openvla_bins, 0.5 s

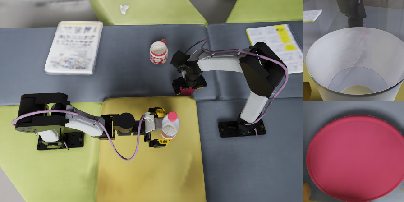R 176 -56 959, 3 39 92, 96 -26 8, 94. L 60 103 776, 98 1 20, 7 93 -37, 94. Camera 885, -2 -38 -93

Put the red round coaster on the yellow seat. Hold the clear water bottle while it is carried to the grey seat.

128 128 128 128 128 128 255 128 128 128 128 128 128 255
